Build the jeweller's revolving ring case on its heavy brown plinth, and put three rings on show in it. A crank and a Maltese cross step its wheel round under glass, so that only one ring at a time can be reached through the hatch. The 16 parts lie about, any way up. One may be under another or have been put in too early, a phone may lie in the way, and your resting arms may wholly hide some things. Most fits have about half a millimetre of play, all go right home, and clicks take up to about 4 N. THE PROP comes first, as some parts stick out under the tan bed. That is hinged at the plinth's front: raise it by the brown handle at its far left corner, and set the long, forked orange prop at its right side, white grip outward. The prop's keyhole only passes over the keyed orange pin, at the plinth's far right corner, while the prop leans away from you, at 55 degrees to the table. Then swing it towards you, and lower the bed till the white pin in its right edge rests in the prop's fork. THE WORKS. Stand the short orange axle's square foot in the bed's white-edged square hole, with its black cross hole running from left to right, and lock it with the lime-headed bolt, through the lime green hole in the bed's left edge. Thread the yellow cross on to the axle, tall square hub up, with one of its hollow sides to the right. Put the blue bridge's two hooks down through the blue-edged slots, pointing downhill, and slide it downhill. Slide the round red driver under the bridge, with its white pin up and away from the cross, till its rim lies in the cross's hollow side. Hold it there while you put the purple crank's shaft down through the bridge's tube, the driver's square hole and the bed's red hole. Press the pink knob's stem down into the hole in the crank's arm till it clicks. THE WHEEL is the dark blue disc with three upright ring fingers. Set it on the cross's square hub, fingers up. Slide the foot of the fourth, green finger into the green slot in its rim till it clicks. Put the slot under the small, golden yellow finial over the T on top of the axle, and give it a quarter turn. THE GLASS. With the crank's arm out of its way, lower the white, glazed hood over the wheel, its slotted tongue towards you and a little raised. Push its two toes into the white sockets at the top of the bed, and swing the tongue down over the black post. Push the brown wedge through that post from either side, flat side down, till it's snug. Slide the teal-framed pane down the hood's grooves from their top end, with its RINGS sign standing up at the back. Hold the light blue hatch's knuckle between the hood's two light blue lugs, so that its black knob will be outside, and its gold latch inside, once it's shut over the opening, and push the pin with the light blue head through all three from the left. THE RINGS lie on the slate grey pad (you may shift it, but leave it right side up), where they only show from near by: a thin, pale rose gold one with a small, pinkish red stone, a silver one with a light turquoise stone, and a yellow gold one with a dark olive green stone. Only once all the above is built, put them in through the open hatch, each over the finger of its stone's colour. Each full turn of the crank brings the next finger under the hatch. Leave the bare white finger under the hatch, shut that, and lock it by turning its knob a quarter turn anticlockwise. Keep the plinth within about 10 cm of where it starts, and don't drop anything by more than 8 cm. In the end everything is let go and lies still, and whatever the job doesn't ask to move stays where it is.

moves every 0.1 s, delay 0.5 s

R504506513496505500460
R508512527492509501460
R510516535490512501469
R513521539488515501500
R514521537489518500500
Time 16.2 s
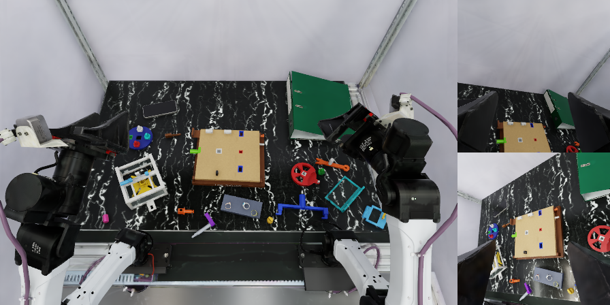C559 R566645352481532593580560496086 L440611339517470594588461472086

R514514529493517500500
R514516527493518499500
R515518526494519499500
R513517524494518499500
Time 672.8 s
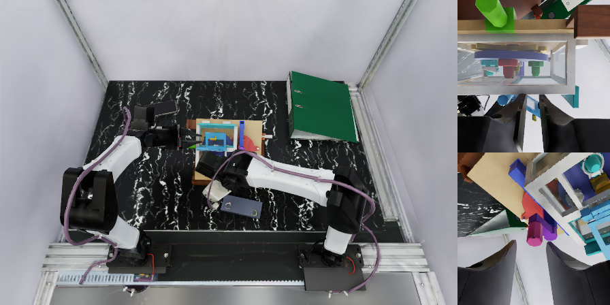C559 R510699360504583556420470551036 L473698384571558539504441581016

R501496493500497499500
R502496494
R502497496
R503499498
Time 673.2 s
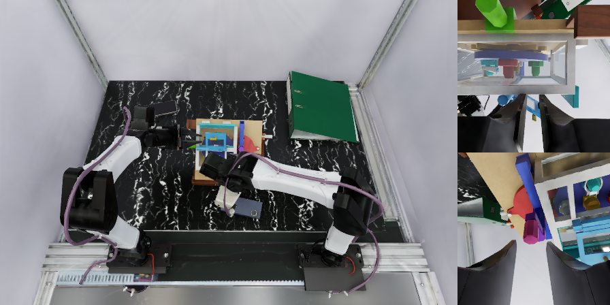C559 R509698361503583556405484528036 L473698384571558539504441581016

R504501499
R503502499
R503502499
R503502499
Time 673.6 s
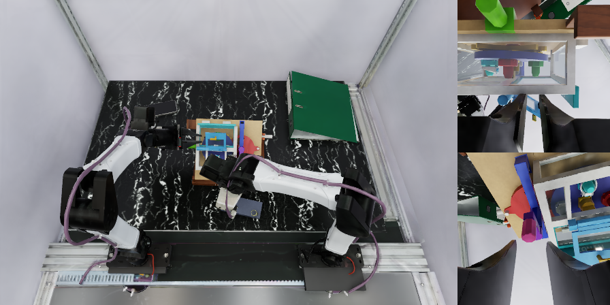C559 R508697359501582557404484524036 L473698384571558539504441581016

R502501500
hold
hold
hold
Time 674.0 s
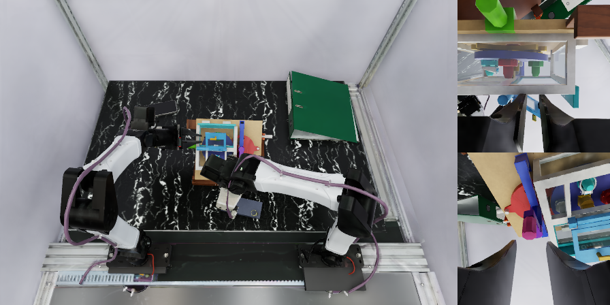C559 R509697359501582557404484524036 L473698384571558539504441581016

hold
R499501501
R499502502
R499502503
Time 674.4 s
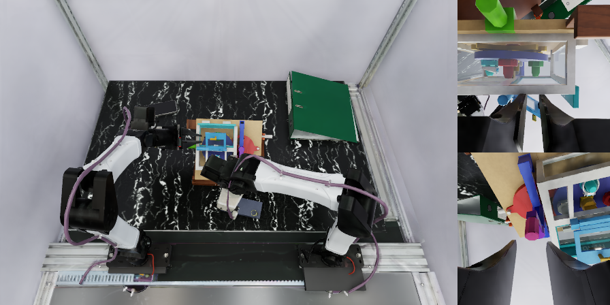C559 R509697359502583556404486524036 L473698384571558539504441581016

R499503504
R499507505
R499510507
R499513510
R498513513
R497512514
R496511513
R495509510
R495509508
R496509506
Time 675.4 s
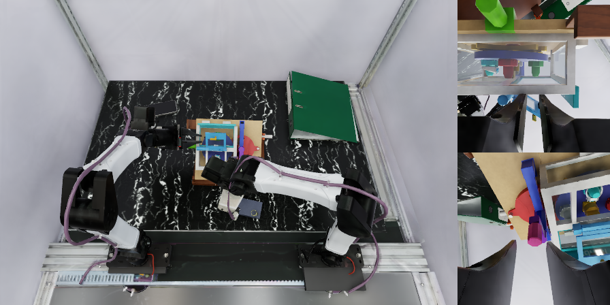C559 R510699359503583556404487524036 L473698384572558539504441581016

R497509506
R498509506499500500474
R497509506499500500474
R498508505499500500480
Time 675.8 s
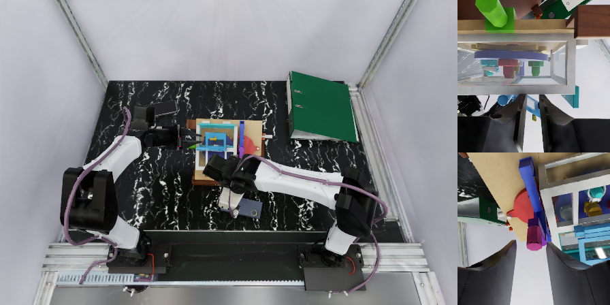C559 R510700361502582557404485524036 L473698384572558539504441581016

R498507503499500500494
R498507503499501500494
R498507503499501500494
R496506502499505504504
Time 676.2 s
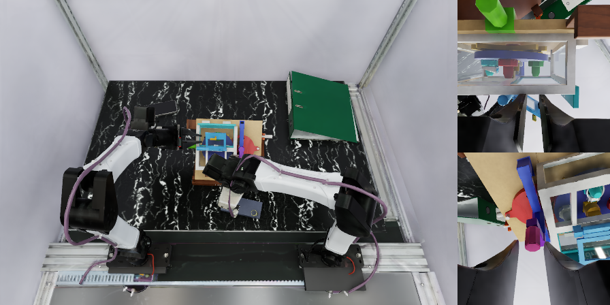C559 R510700362501582557404485524023 L473698384572558539504441581016

R494506502499509507500
R491506502499515511500
R489506502500519514500
R489506503500522515500
R491506503500524516500
R491505504500525517500
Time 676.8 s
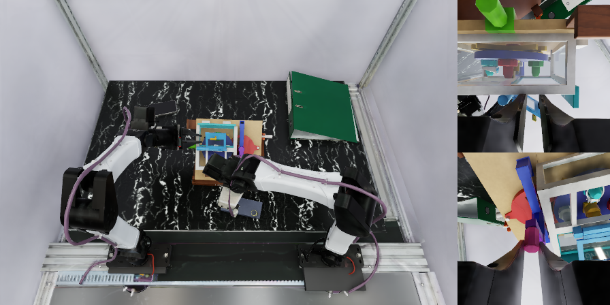C559 R510701362501582557404484525016 L473698384572558539504441581016

R491505504500525517500
R492504505500526518500
R492504506500526518500
R493504507500526518500
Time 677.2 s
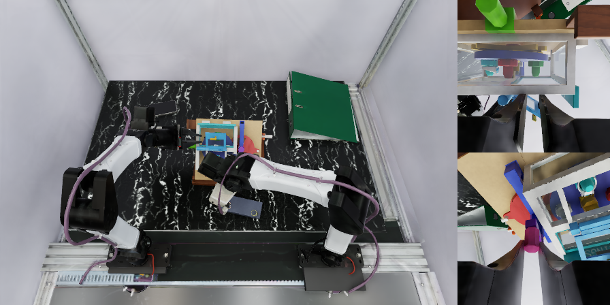C559 R507700362500582557411474538016 L473698384572558539504441581016

R495503507500527518500
R496503507499527518500
R496502508499527518500
R496502508499527518500
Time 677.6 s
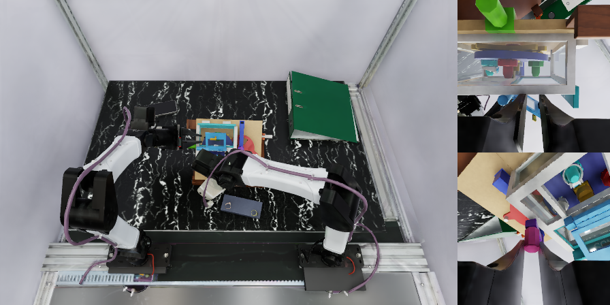C559 R505700363500582557426461556016 L473698384572558539504441581016

R497502508499527518500
R498502508499527518500
R498501508499527519500
R498501509499527519500
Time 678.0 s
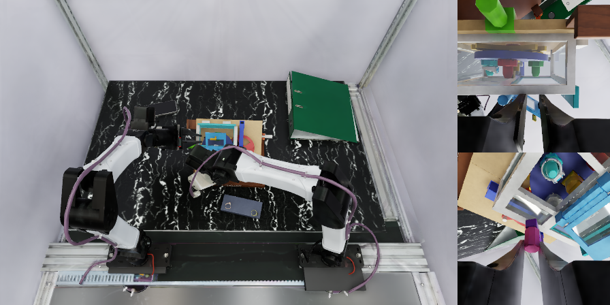C559 R503699364500581558447451569016 L473698384572558539504441581016

R499501509499527519500
R499501509499527518500
R500500510499527518500
R500500510500527518500
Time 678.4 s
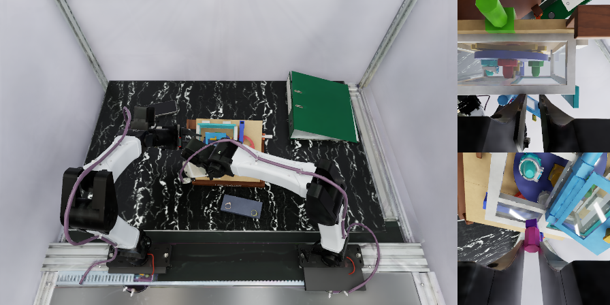C559 R502698366501581558471444578016 L473698384572558539504441581016

R501500510500527518500
R501500510500528518500
R502500510500528518500
R502499511500528518500
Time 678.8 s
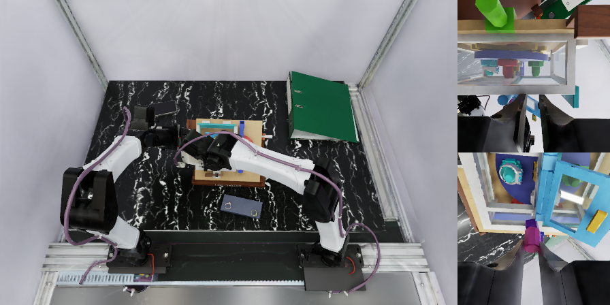C559 R501697368500581558498442581016 L473698384572558539504441581016

R503499511500527518500
R504499511500527518500
R504499511500527518500
R505499511500528518500
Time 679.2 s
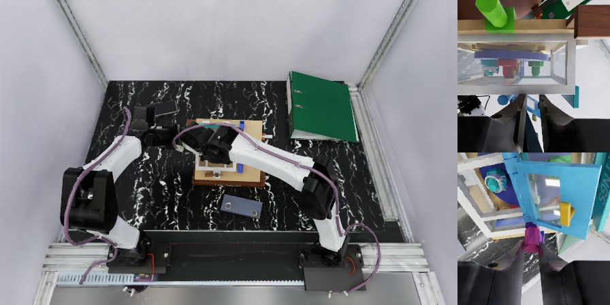C559 R501696369500581558525444579016 L473698384572558539504441581016

R505499511501528518500
R506499511501528518500
R507499511501528517500
R509498512501529518500
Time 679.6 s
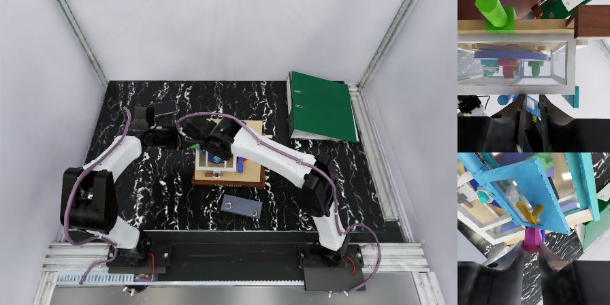C559 R502695371500582558553451569016 L473698384572558539504441581016

R510498513501529518500
R511498513501529519500
R512498513501529518500
R513499512501529518500
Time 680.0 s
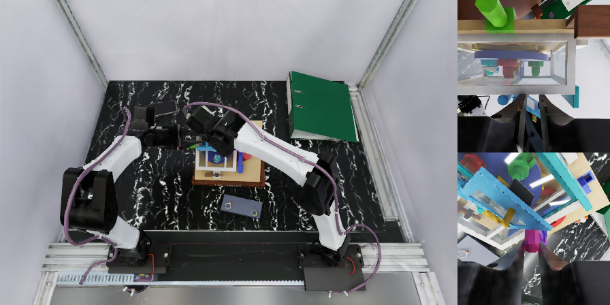C559 R502694372500582558571459557016 L473698384572558539504441581016

R513499512502529517500
R511500510502522513500
R509501510502516508500
R508502509501511504500
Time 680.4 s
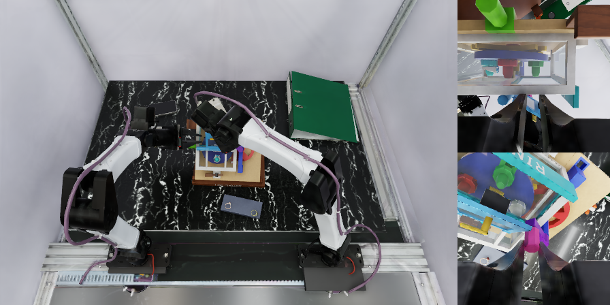C559 R503693373500582557588472539016 L473698384572558539504441581016

R507502508501508502500
R507502508501506501500
R507502508501506500500
R507502508501505500500
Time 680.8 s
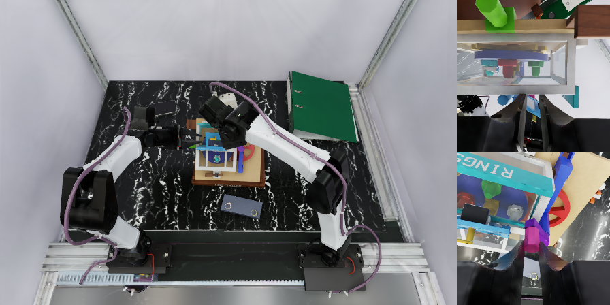C559 R505693374500582557597486520016 L473698384572558539504441581016

R507502508501505500500
R507502508501505500500
R507502508501505500500
R507502508501505500500
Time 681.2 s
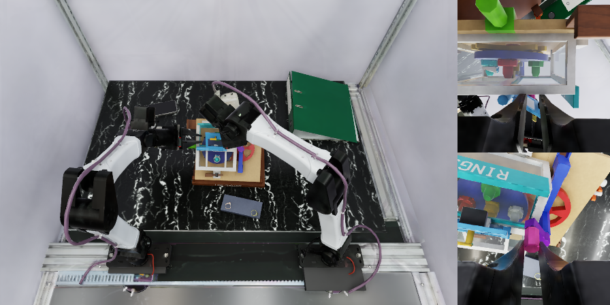C559 R505692374500582557598488517016 L473698384572558539504441581016

R507502508501505500500
R507502508501504500500
R509499507501506501500
R511496506501507501500
R513496506502512505500
R514496506502516508500
R516496506502520511500
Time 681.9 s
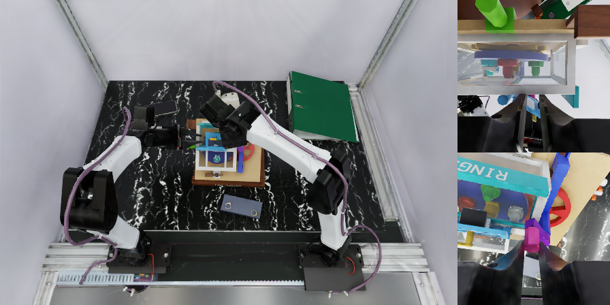C559 R505692374500582557598489516016 L473698384572558539504441581016

R515496506502522512500
R512497504501517509500
R510498503501512505500
R508499503501507502500
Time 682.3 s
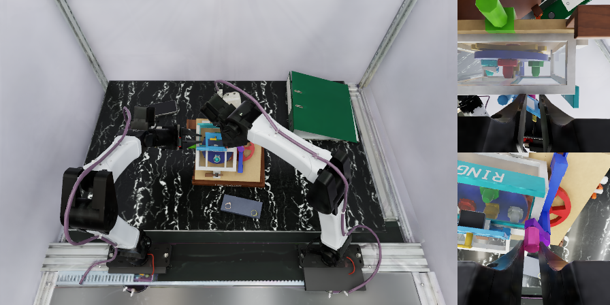C559 R506692374500582557599492510016 L473698384572558539504441581016

R507499503501505500500
R507499503501504499500
R507499503501504499500
R507499502501503499500
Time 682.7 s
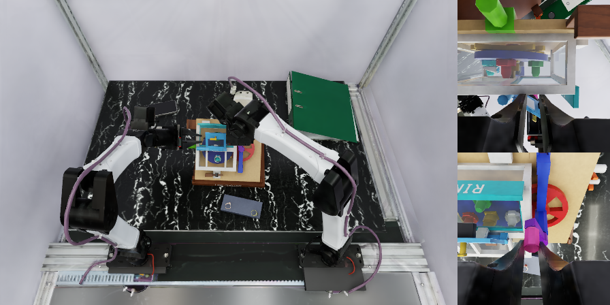C559 R508692375500582557600502496016 L473698384572558539504441581016

R507499502
R507499502
R506499502
R504499502
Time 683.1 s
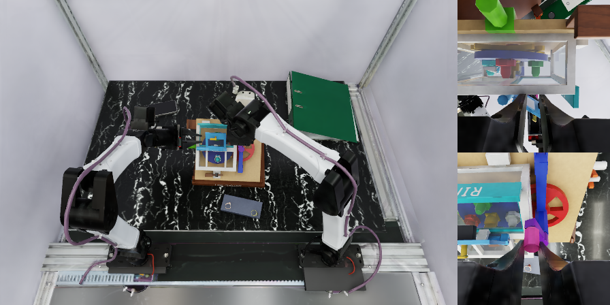C559 R508692375501582557600504493016 L473698384572558539504441581016

R504499501
R504499501
R503499501
R503499501
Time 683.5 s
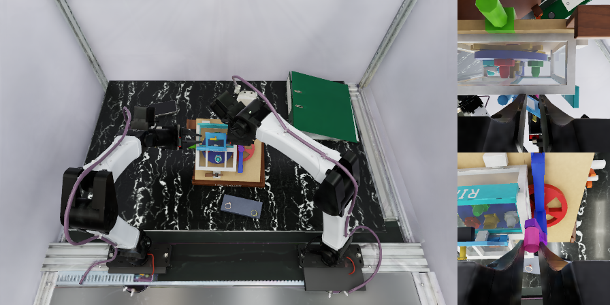C559 R508692375501582557600505491016 L473698384572558539504441581016

R503499501
R502500501
hold
hold
hold
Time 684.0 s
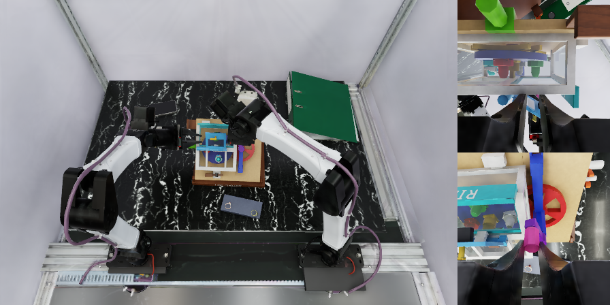C559 R509691375502582557600504491016 L473698384572558539504441581016

hold
R502500501501504503500
R504499501501508506500
R505500501501514510500
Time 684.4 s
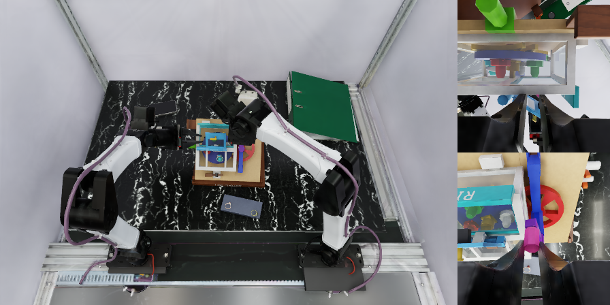C559 R509691375503582557599503491016 L473698384572558539504441581016

R506500501500518512500
R504500500500520515500
R502501500501522517500
R501501499501523518500
R501501499501523519500
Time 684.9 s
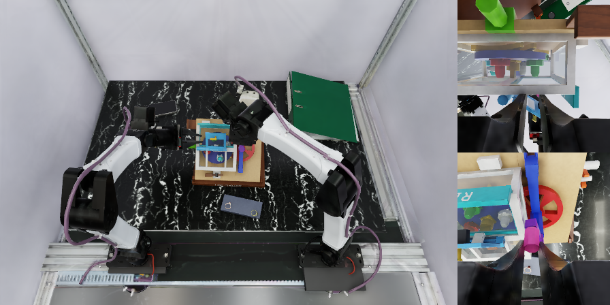C559 R511691375503582557599505488016 L473698384572558539504441581016

R499501499501523519500
R499500499501523520500
R499500499501523520500
R499500499501523520500
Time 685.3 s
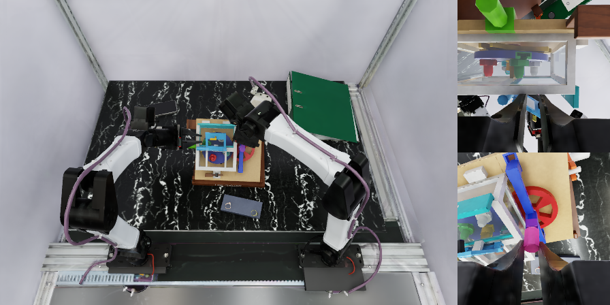C559 R514692375505582557594516470016 L473698384572558539504441581016

R499501498501523520500
R499501498500524521500
R498501498500524521500
R498501497500524521500
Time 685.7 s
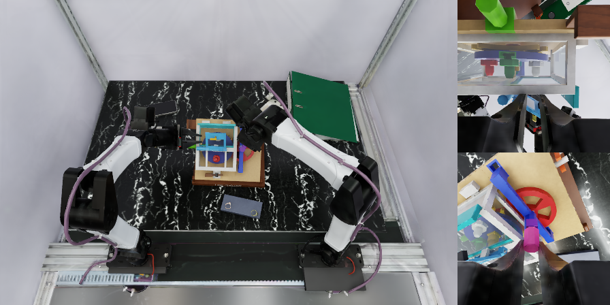C559 R516692374505582557582529451016 L473698384572558539504441581016

R498501497500524521500
R497501496500524521500
R496500497500518516500
R495500498500512511500
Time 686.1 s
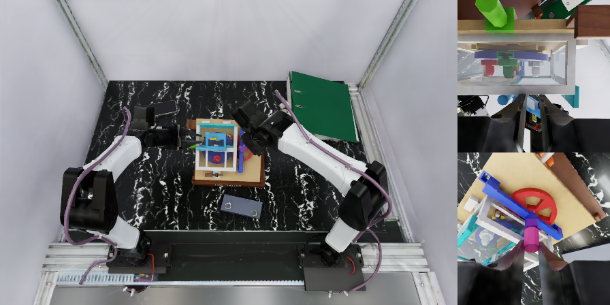C559 R517693372505582557565541436016 L473698384572558539504441581016

R495499498500506507500
R495499498500503504500
R495499498500502503519
R495499498499501502519
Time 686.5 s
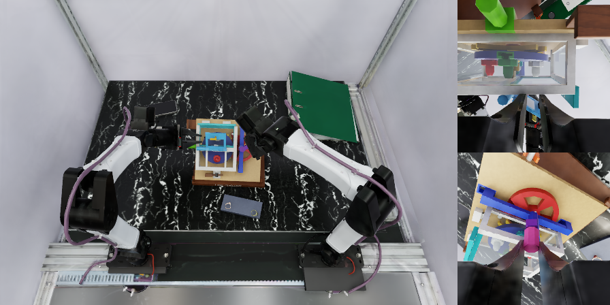C559 R518694371504582557542550425016 L473698384572558539504441581016

R494499498499500502515
R490499495498497503500
R489499494498497503500
R489499494498496503500
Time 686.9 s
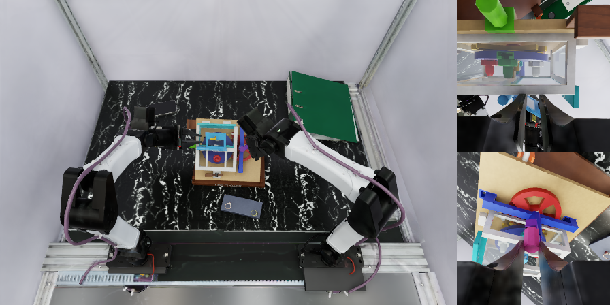C559 R518694371504582557534553422017 L473698384572558539504441581016

R489499494498496503500
R491499496498497503500
R493499497499498502500
R495498498
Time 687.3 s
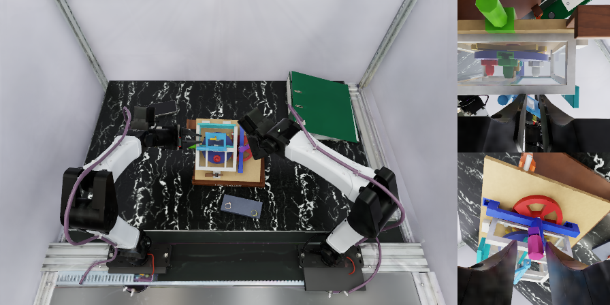C559 R520694373507581558531554422034 L473698384572558539504441581016

R496497499
R499497500
R500498501
hold
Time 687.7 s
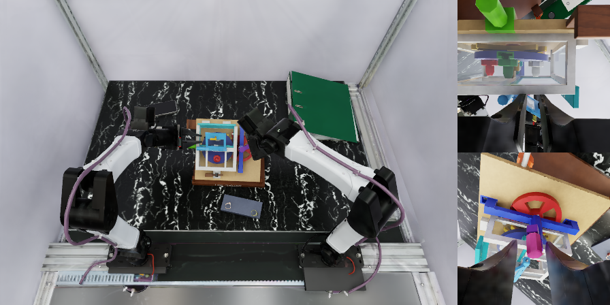C559 R519695372505582557531553421034 L473698384572558539504441581016

hold
R501498499
R500496497
R500493495
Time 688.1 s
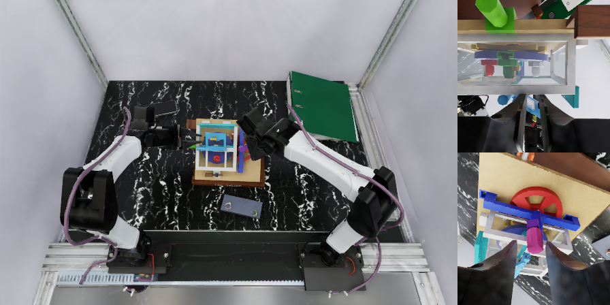C559 R518694371503582557532553421034 L473698384572558539504441581016

R500489493
R501485491
R503482488
R504484490
R506487493
R508490496501483486500
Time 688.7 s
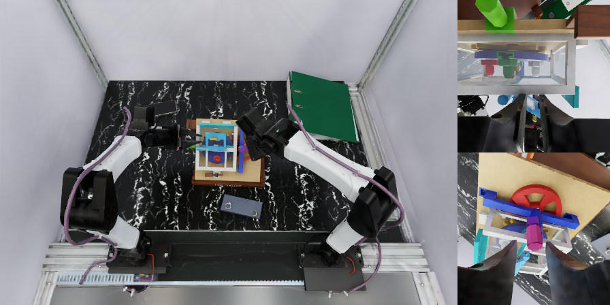C559 R517693371503583556532553421034 L473698384572558539504441581016

R507491498501464474500
R506492500501447462500
R505499499500437454500
R507507498499432449500
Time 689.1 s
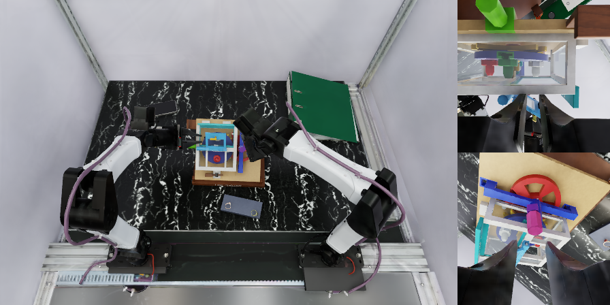C559 R516690368502583555533552421034 L473698384572558539504441581016

R509507497499430447500
R510504498499429447500
R509501499500428447500
R510500501500428447500
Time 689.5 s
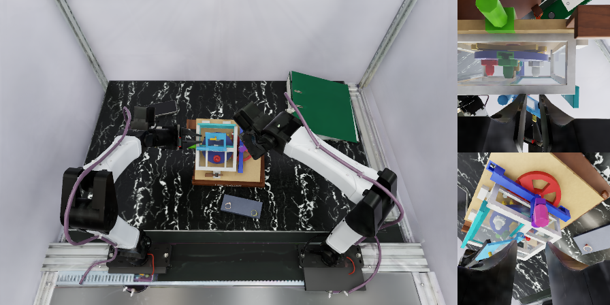C559 R515686367501582557562544436034 L473698384572558539504441581016

R511500502501429447500
R502499494500442460500
R493498484499455473500
R485498477497465483500
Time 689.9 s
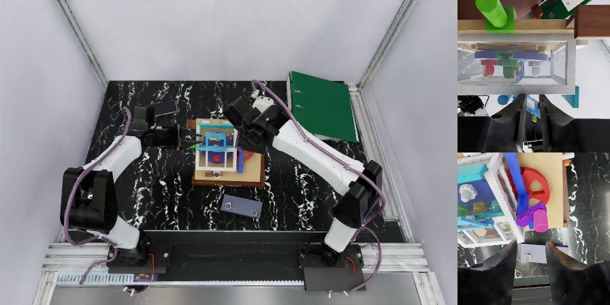C559 R516688367501583556599506490034 L473698384572558539504441581016

R482500474495470488500
R483503474492472491500
R484505475490473491500
R488507477489474491506
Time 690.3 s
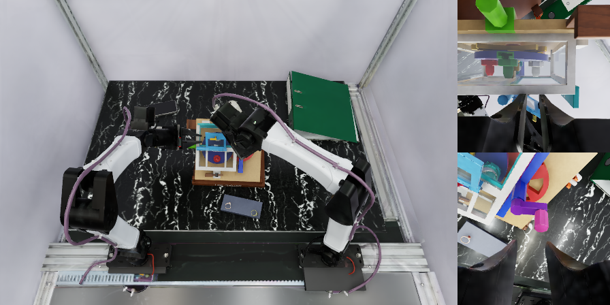C559 R516688365500583555580468550034 L473698384572558539504441581016

R490507478489474492506
R494509480489473492505
R497509481489473492500
R499510485489472492500
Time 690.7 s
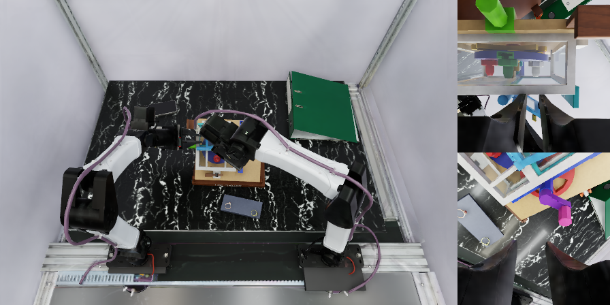C559 R510688357494586550558462572034 L473698384572558539504441581016

R500512488489472492500
R502515491489471492500
R503518492489471493500
R503521493489471493500
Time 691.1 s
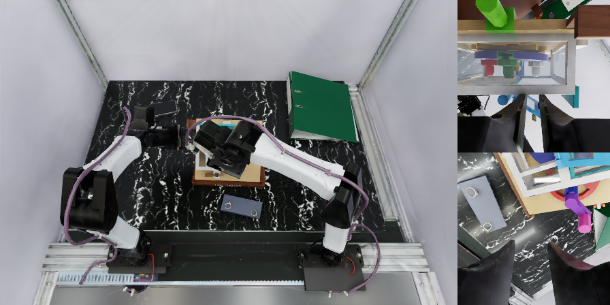C559 R507689352490591540536466587039 L473698384572558539504441581016

R505524495489471493500
R505526498490471494500
R504528499490471494500
R501532499491471495500
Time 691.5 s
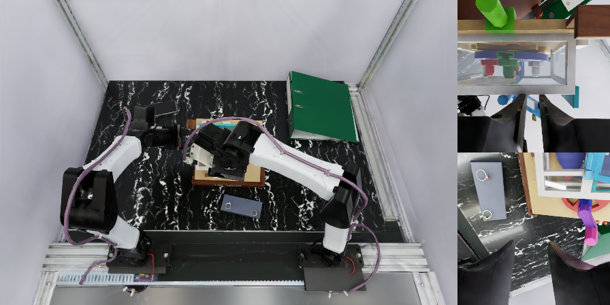C559 R507691349487595529512473595040 L473698384572558539504441581016

R496533499491471497500
R493535497492471498500
R490536496492471499500
R488538493493471500500
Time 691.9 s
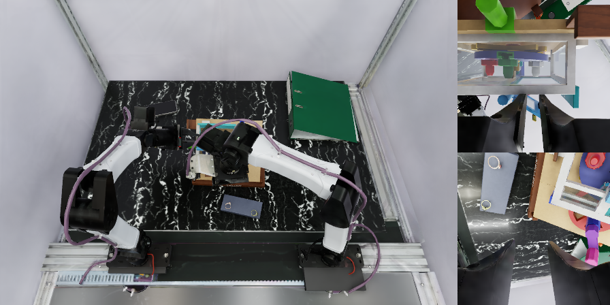C559 R508696347487598517484481597040 L473698384572558539504441581016

R486539490493470501500
R483541485493470501500
R481539484494471501500
R483532485495477502500
